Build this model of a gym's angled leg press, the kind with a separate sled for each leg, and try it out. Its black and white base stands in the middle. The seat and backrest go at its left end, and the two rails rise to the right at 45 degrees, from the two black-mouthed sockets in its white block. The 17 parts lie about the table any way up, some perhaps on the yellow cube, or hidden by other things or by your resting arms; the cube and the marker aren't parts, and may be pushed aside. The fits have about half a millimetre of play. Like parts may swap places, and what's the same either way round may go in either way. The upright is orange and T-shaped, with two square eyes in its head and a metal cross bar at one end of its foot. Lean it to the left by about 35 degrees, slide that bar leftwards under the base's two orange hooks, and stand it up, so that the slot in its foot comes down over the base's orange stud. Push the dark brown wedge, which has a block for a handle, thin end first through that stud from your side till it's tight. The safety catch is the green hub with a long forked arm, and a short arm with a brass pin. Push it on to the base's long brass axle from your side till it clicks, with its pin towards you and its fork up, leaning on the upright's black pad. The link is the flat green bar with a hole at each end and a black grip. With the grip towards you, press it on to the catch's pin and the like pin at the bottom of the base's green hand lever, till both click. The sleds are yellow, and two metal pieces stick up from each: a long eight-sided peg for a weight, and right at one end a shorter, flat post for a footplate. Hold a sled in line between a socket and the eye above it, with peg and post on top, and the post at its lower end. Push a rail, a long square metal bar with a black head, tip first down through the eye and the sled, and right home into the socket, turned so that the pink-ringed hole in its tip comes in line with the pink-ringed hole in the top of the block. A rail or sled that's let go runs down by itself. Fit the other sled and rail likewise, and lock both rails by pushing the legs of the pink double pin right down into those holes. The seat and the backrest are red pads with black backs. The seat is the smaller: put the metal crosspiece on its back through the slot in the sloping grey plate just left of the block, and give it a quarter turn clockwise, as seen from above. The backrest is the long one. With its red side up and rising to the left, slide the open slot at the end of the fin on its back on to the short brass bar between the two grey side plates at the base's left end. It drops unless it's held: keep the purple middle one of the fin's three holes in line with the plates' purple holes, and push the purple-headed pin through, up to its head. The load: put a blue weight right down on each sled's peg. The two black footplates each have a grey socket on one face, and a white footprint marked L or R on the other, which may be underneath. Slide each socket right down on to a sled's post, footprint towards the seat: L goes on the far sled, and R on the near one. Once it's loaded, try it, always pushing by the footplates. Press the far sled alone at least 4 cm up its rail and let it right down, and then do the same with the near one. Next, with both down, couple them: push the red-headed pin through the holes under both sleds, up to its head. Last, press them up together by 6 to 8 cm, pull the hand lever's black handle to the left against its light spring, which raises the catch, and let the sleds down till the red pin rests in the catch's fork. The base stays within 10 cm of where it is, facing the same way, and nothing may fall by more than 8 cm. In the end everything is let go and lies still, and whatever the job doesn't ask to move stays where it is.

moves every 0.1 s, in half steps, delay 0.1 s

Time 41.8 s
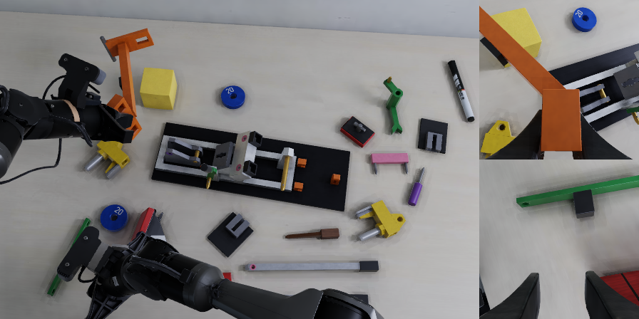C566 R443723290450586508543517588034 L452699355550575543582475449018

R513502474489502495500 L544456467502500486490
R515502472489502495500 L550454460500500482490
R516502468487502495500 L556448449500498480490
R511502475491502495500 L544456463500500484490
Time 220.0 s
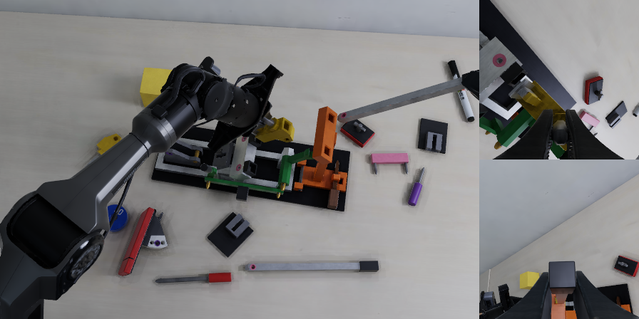C566 R578650343462552576570570487017 L510699355541586529561450561012

R490502499 L508520501
R490506499 L506524501
R494504499 L504524502
R496500498 L502522502
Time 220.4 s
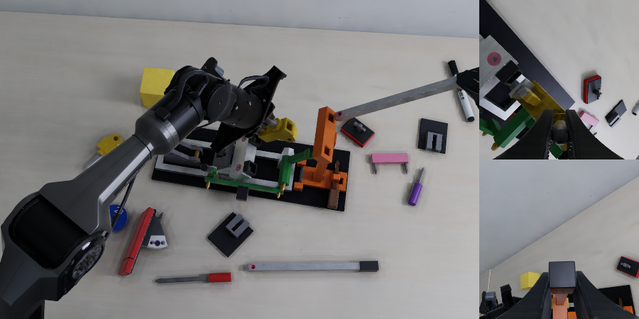C566 R577650344462552576570570487017 L512699355542586530562449560012

R498498496 L500520500
R498498496 L500518500
L500516500
L500516500
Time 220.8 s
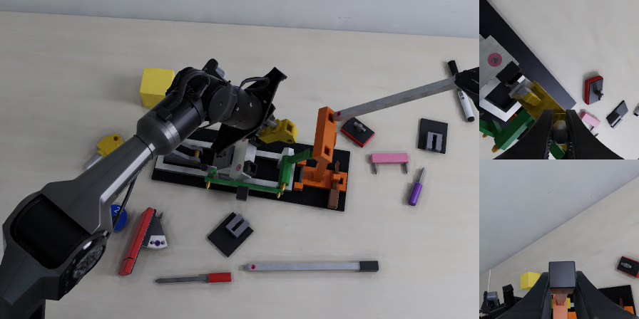C566 R577650344462552576570570487017 L512700355541586530562449560012

L500514502
L500514502
L500514502
L500514502
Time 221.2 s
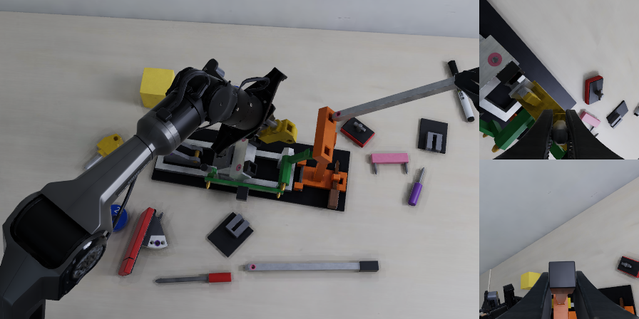C566 R576650343462552577570570488017 L512700355541586530562449560012

L500514502
L500514502
L500514502
L500512500
L500506500
hold
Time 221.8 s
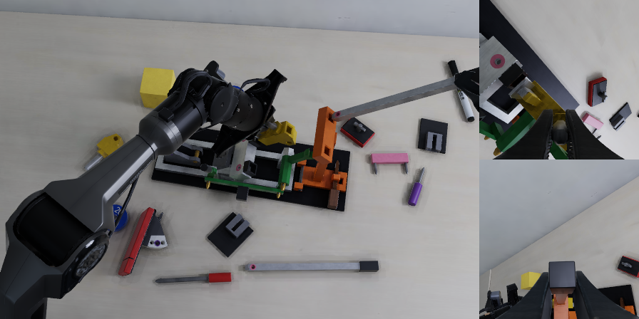C566 R576650343462552577570570487017 L512702355541587529562450561012

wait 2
R500502500
R498504500
R496504500
R494504501
R494504501
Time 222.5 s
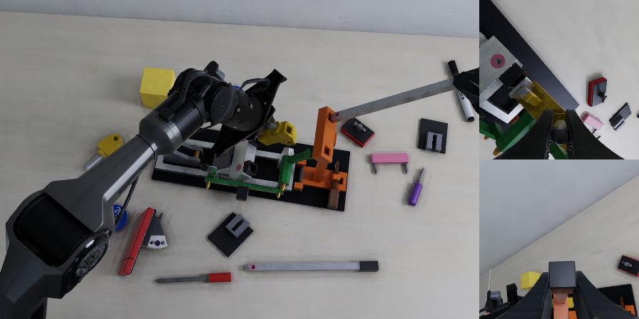C566 R576651343462552577570571487017 L512702355541587529562450561012

R496504502
R496504502
R496504502
R496506500
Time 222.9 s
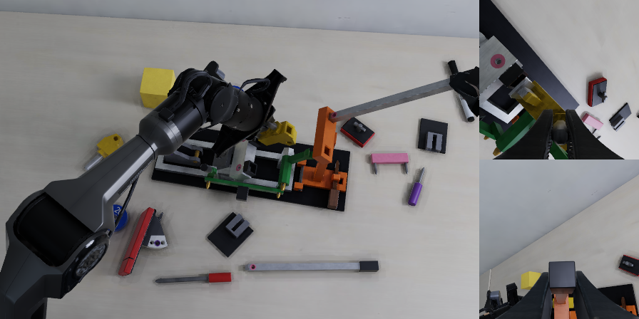C566 R575652344462552577570571487017 L512702355541587529562450561012

R496506500
R496504500
R494504501
R496502500
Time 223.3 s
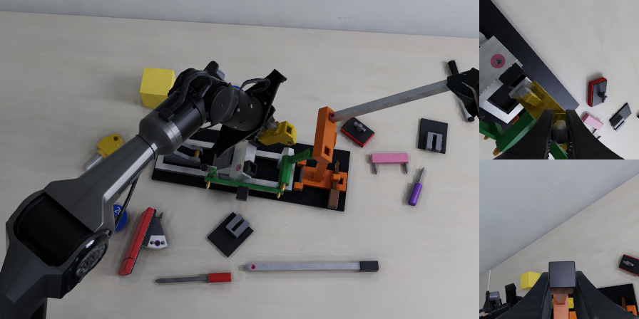C566 R574652344462552577569571487017 L512702355541587529562450561012

hold
hold
hold
R494504501 L498502500
R490510501
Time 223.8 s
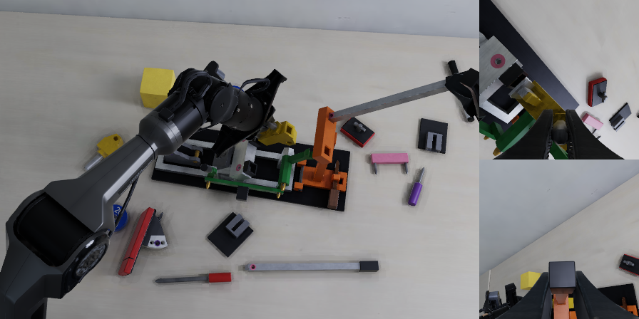C566 R574653344462552577570571487017 L512702355541587529562450561012

R490510501
R490510501
R488510501
R490510501
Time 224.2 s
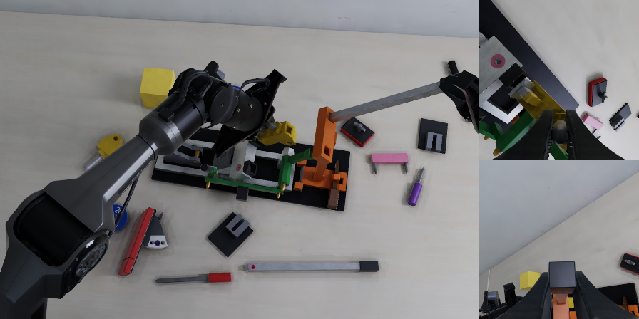C566 R573654344462552577570571487017 L512702355541587529562450561012

R490510501
R488512501
R490510501
R488512503
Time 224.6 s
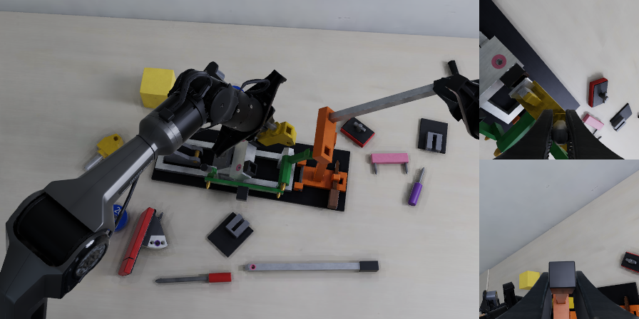C566 R571656344462552577570571486017 L512702355541587529562450561012

R488512501
R490510501
R490512501
R488512501
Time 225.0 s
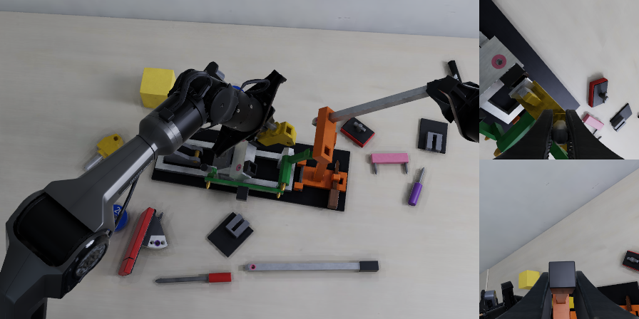C566 R569658344462552577569571486017 L512702355541587529562450561012

R488512501
R488512501
R488512501
R490510501
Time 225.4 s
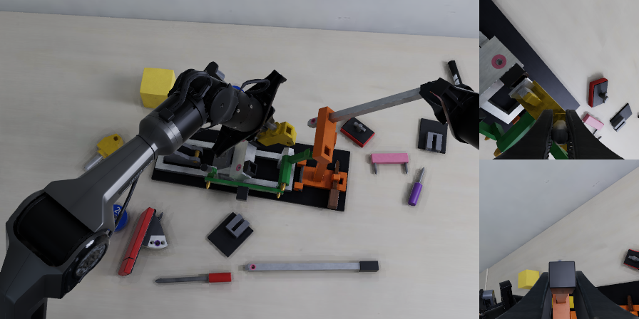C566 R567659345462552577570571487017 L512702355541587529562450561012

R490512501
R488512501
R490512501
R490512501
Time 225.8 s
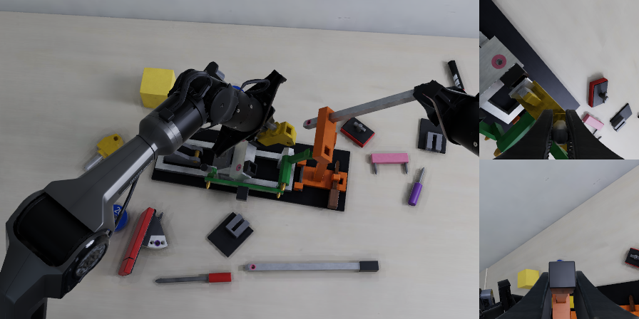C566 R566661345462552577570571487017 L512702355541587529562450561012

R488512501
R490512501
R490512501
R488512501
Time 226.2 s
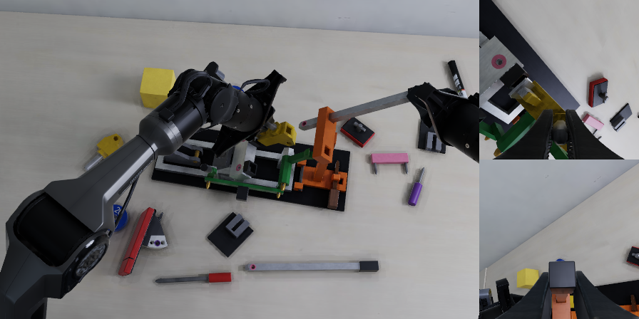C566 R564663345462552577570571487017 L512702355541587529562450561012

R490512501
R490512501
R488514501
R490512501
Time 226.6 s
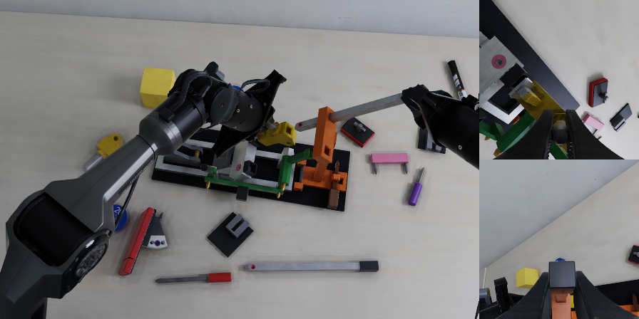C566 R563664346462552577570571487017 L512702355541587529562450561012

R494508501
R498506500
R498504500
R498504500
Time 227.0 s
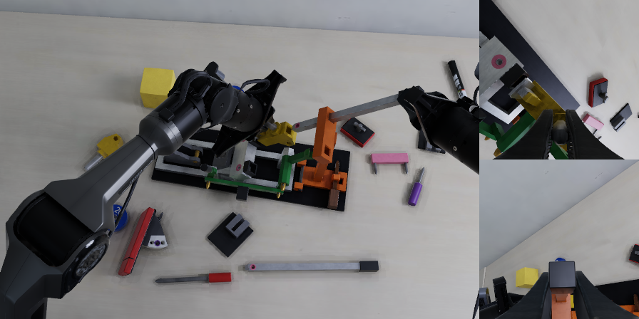C566 R562665346462552577570570487017 L512702355541587529562450561012

hold
hold
hold
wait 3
L500500502
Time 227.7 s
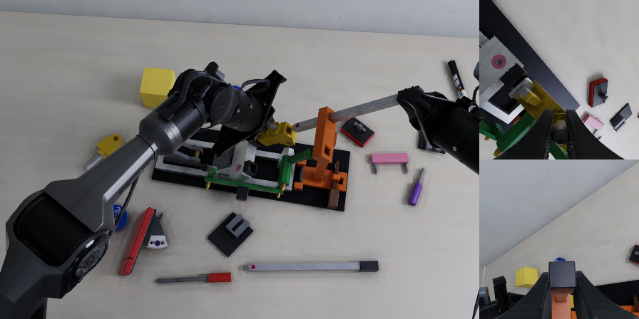C566 R562665346462551577570570488017 L512702355541587529562450561012

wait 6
R500504500
hold
hold
hold
hold
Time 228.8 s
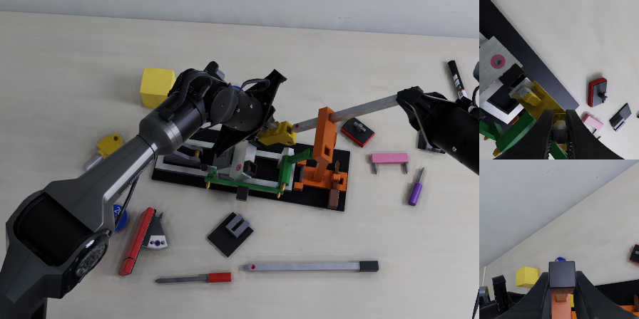C566 R561666346462551577570570488017 L512702355541587529562450561012

hold
R496506502
R492510503
R490512503
R490512503
R490514503
R490512503
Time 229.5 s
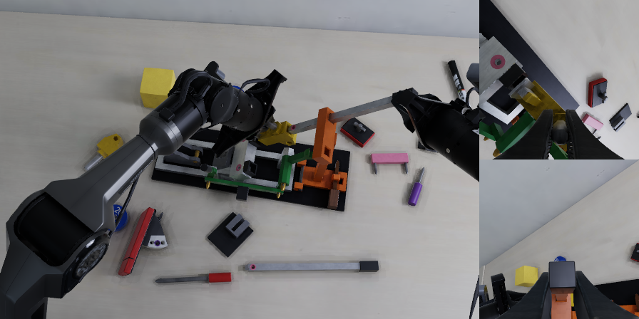C566 R560667346462551577570570488017 L512702355541587529562450561012

R490512503
R488514503
R488514503
R488516503
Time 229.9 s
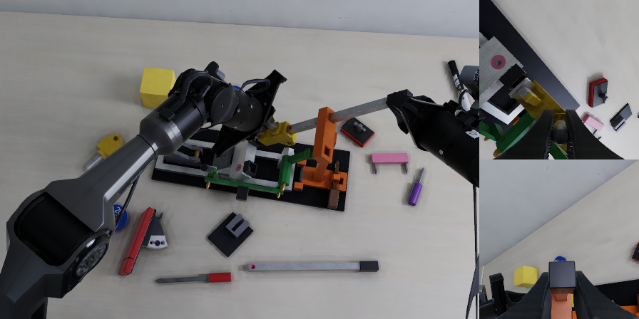C566 R558668346462551577570570488017 L512702355540587529562451561012

R488516503
R488514503
R488514503
R488514503
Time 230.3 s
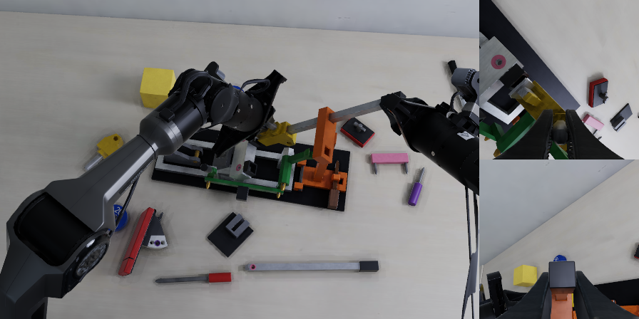C566 R556670346462551577570570488017 L512702355540587529562451561012

R490514503
R488514503
R488516503
R490514503
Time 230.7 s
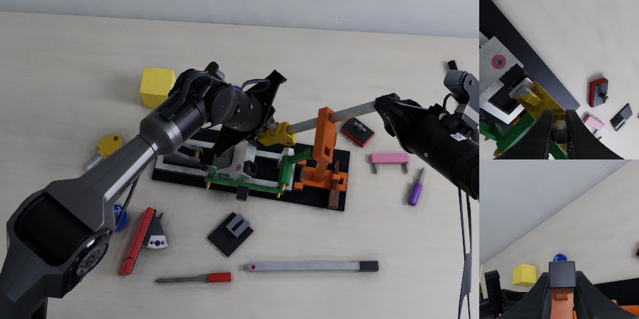C566 R555672347462551577570570488017 L512702355540587529562451561012

R488514503
R488514503
R490514503
R492510503
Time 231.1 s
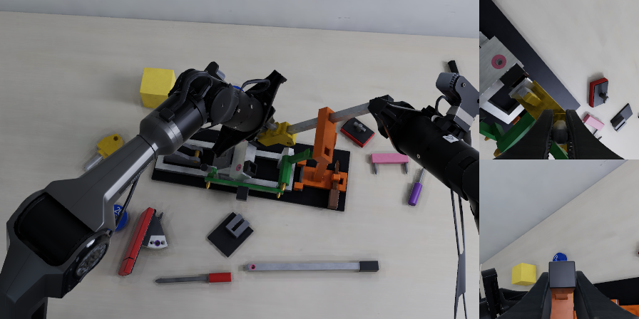C566 R553674347462551577570570488017 L512702355540587529562451561012

R496506502
R498504500
hold
hold
hold
R500500500
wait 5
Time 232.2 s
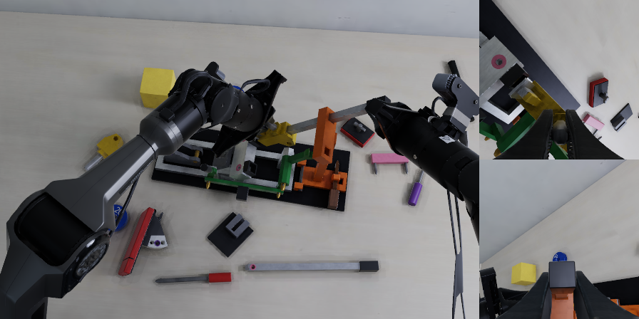C566 R552675347462551577570570488017 L512702355540587529562451561012

hold
L500498500500500502515
L500498500500500502515
L500500500500500500511
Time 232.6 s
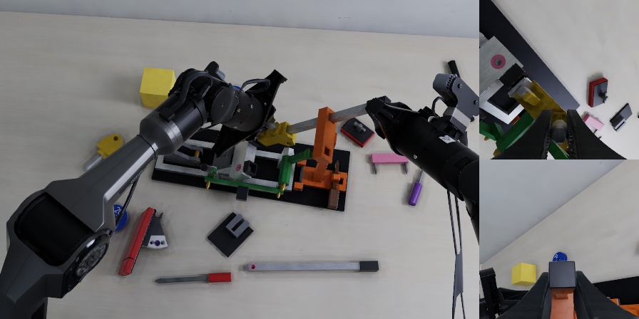C566 R552675347462551577570570487017 L512702355541586530562450561019

L498504498
L498506498
L498506498
L491492491
L484478486
L478468481
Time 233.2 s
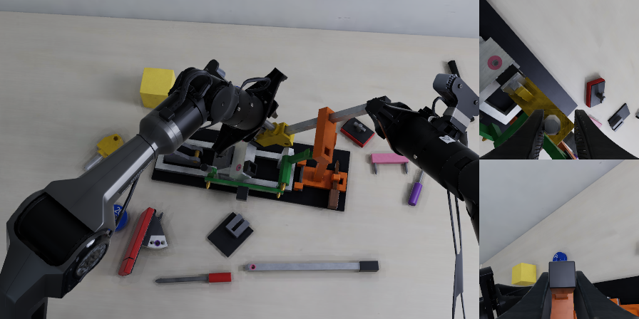C566 R552675347462551577570570487017 L512701355541586530562450560025

L475460479
L478468482
L480478486
L485494490494498503500
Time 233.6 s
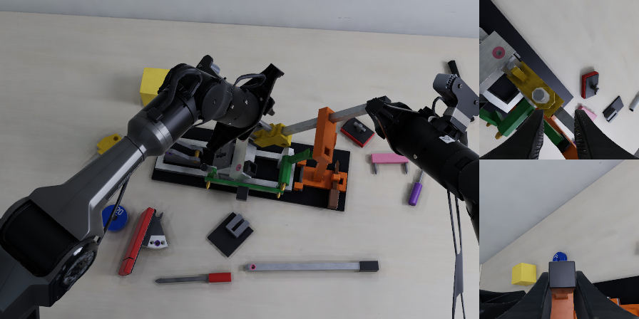C566 R552675347462552577570570487017 L510694353542585531561448560025

L487504491495498505500
L487506493495500505500
L489506493
L491504495
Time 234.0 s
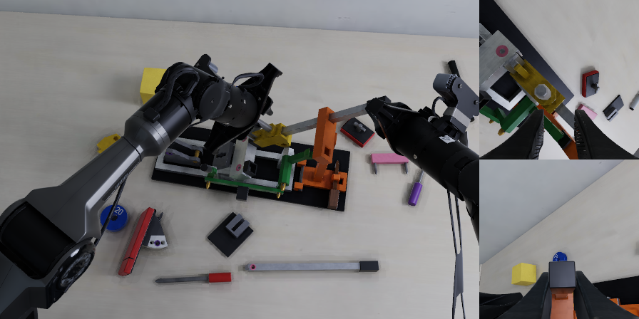C566 R552675347462552577570570487017 L509694352541586530562449560025

L491506495
L491504495
L491506495
L491506495
L491506495
L491506495
L491506495
L491504495
L494504497
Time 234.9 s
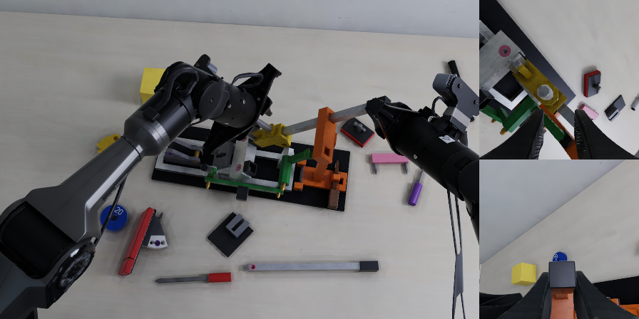C566 R552675347462551577570570487017 L509694352541586530562450560025

L496502498
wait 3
R496504500
R492508501
R490510501
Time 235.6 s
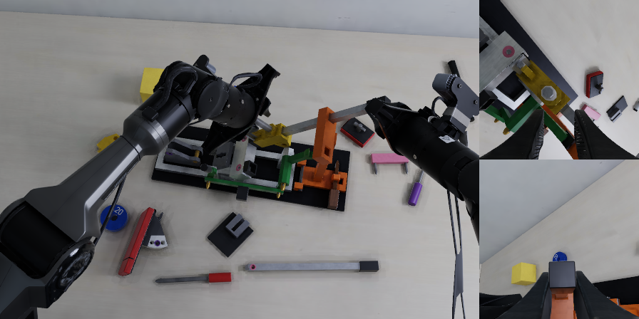C566 R552675347462552577570570488017 L508694352540587529562451561025

R490514503
R488516503
R490514501
R492514501
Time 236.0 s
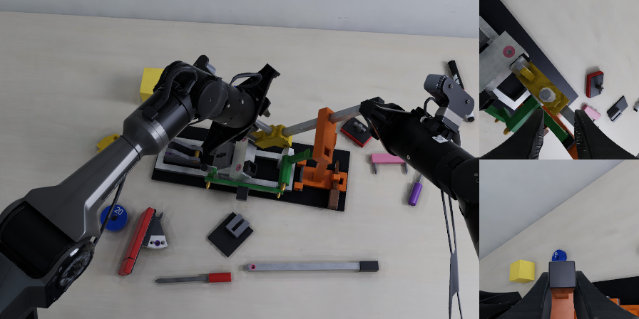C566 R550676347462552576572569489017 L508694352540587529562451561025

R492514501
R492514501
R490514501500504500490
R490516501
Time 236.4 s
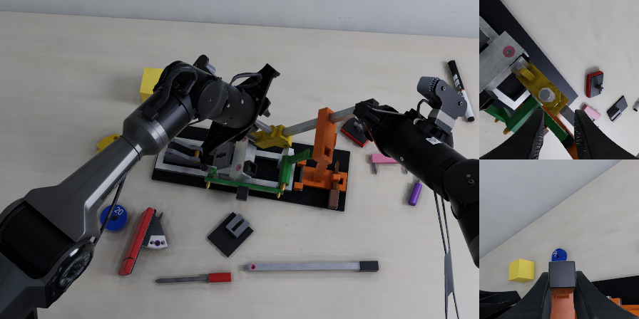C566 R549678348462552576572569489017 L508694352540587529562451561025

R492514501
R490518501
R486522500494502503490
R485524496490498501490
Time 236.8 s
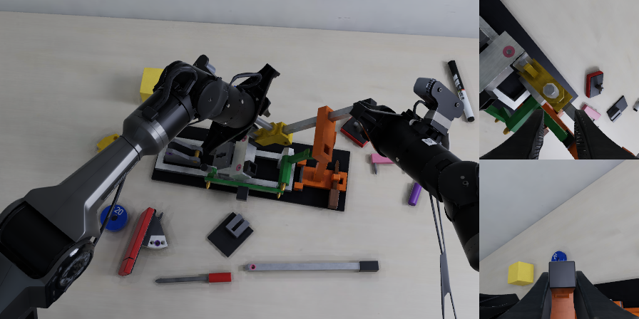C566 R548678348463551578572569489017 L508694352540587529562451561025

R500500500500500500490
R500500500500500500490
R504498502
hold
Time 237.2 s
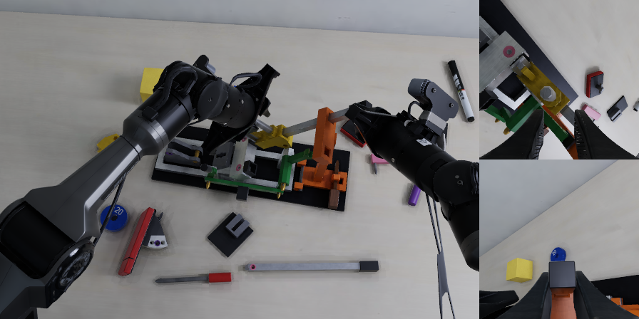C566 R547680348462552576572568489017 L508694352540587529562451561025

hold
R506496499500502504490
R510496501501504506490
R512494501501504508490
R514494500501506508490
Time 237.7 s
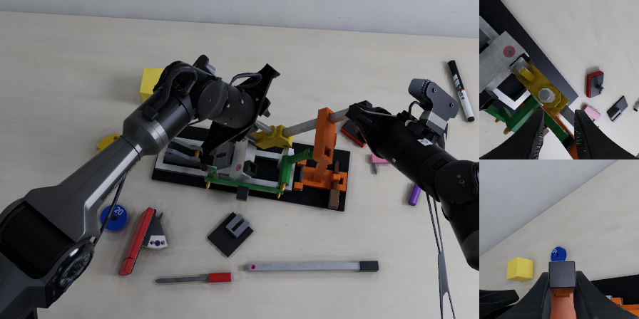C566 R547680348462552576572568490017 L508694352540587529562451561025

R514494500501506508490
R510496501499506506490
R508496499498506504490
R508496499498506504490
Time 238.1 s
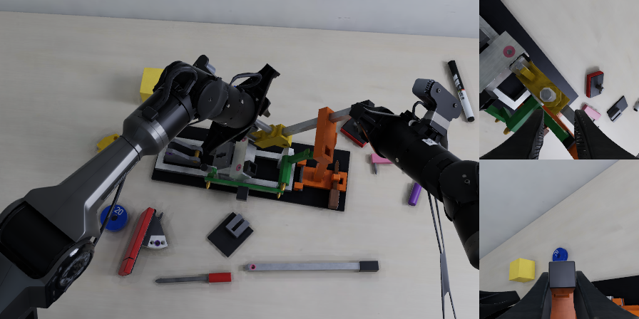C566 R548680348461551576571570490017 L508694352540587529562451561025

R508496499500504504490
R508494499
R508494499
R508496499
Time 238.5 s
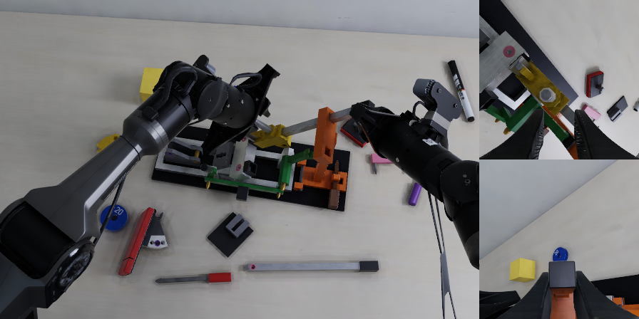C566 R548680348461551576571570489017 L508694352540587529562451561025

R508496499500506504490
R508496501500506504490
R508496499500506504490
R508496499500506504490
R508496501500506504490
R508496499500506504490
R508496499500506504490
R508496499500506504490
R508496501500506504490
R508496501500506504490
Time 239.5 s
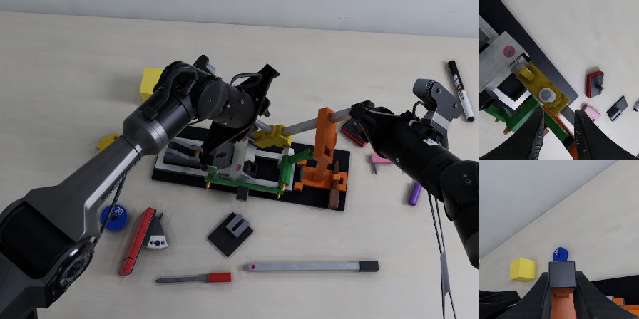C566 R548680348461551576571570489017 L508694352540587529562451561025

R508496499
R508496499
R508496499
R506496501
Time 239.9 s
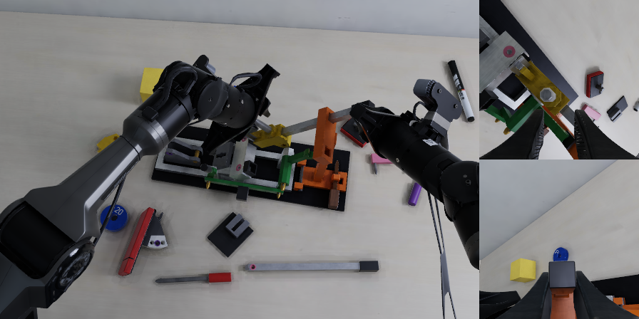C566 R548680348461551576570570489017 L508694352540587529562451561025

R506496501
R506496499
R506496499
R506496499
R504496500500502500490
R504498500
R504498500
R504498500
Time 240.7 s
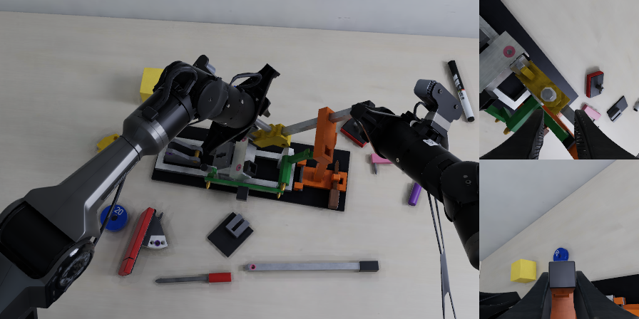C566 R548680348461551577570571488017 L508694352540587529562451561025

R504496500
R504498500
R504498500
R504498500
R502498500
R504498500
R504498500
hold
hold
R502498500
R502498500
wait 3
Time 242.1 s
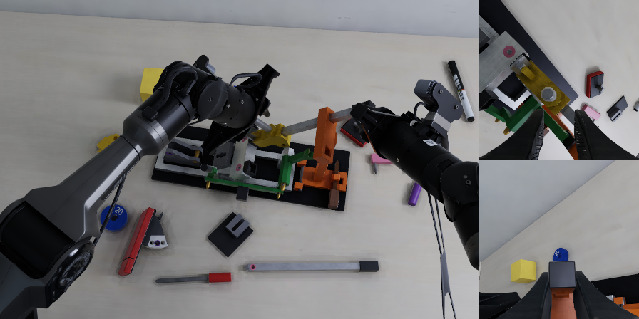C566 R548680348461551577569571488017 L508694352540587529562451561025

hold
R498502502
R492508503
R492508503
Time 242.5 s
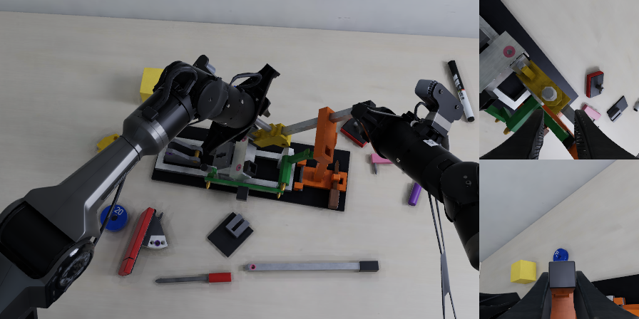C566 R548680348462551577570571488017 L508694352540587529562451561025

R488512503
R484516502
R486516502
R484518504
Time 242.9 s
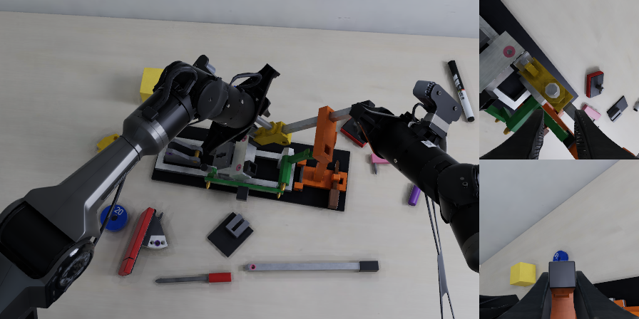C566 R548680348463550578570571488017 L508694352540587529562451561025

R482520504
R482520504
R480524502494496501490
R500500500500500500490
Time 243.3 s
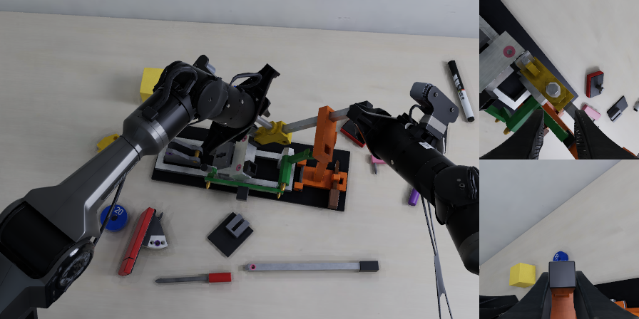C566 R547680348463550579570570488017 L508694352540587529562451561025

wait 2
R496504500
R498500500
R500498500496496500490
R502496500496496500490
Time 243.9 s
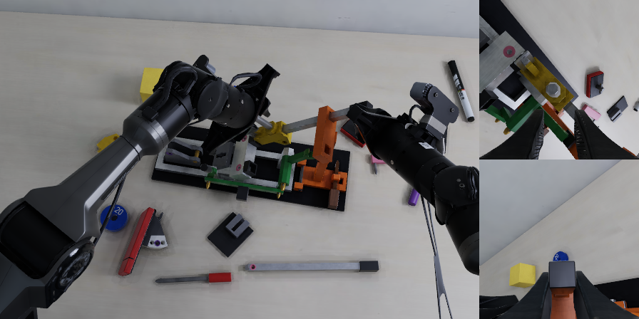C566 R547680348463550579570571488017 L508694352540587529562451561025

R504496500496494502490
R502496502
hold
hold
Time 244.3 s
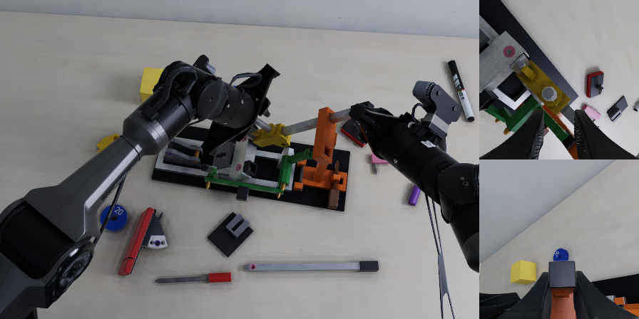C566 R547680348462551577569571488017 L508694352540587529562451561025

hold
hold
hold
hold
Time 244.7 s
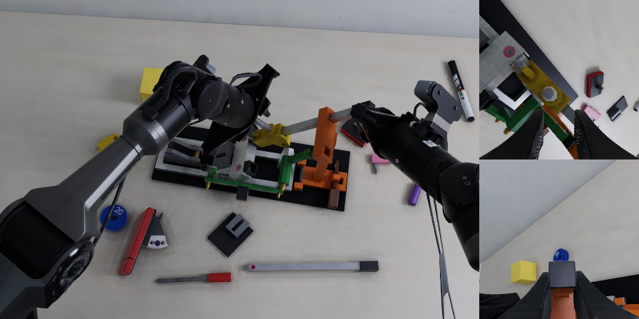C566 R548680348461551577569571488017 L508694352540587529562451561025

hold
hold
R500500500
R502498500500502500490
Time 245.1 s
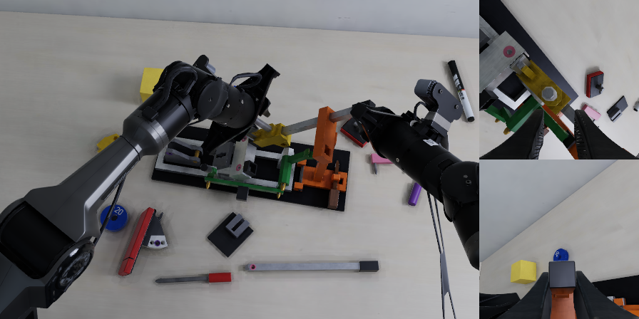C566 R548680348461551577570571488017 L508694352540587529562451561025

R504496500
R504498500
hold
hold
hold
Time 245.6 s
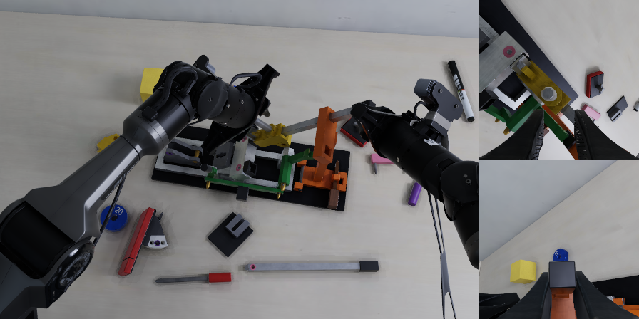C566 R548680348461551577570571488017 L508694352540587529562451561025

hold
R498502500
R492506501
R492508501
R488512501
R488516501
R488516501
R486518502
